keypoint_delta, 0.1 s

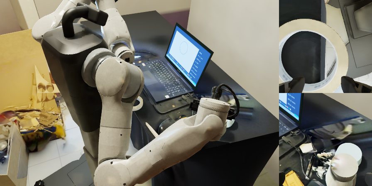R 266 600 569, 32 59 75, 93 -2 -38, 82. L -61 788 842, 4 100 0, -90 3 -42, 37. Camera 853, 0 68 74, 100 0 0

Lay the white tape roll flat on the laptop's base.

L489504481485499502495502502
